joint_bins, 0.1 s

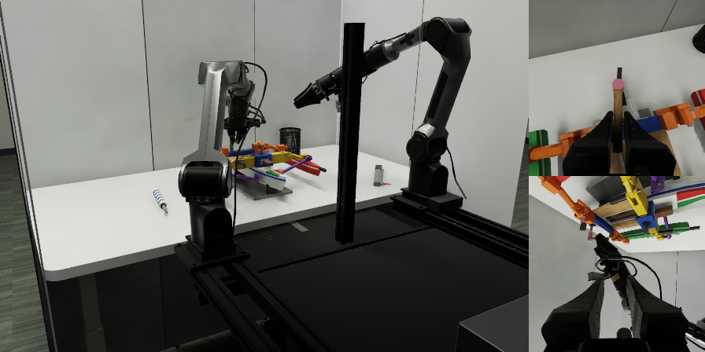R joints 9 78 -49 70 38 80, 327 -127 259, 53 68 -51, -83 54 -13, 24. L joints -34 129 -107 21 40 -34, 496 5 129, 56 -15 -81, -24 -97 1, 10. Camera -816 626 453, 84 -46 -29, -49 -87 -1

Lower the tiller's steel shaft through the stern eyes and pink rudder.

128 128 128 128 128 128 64 128 128 129 129 127 127 14
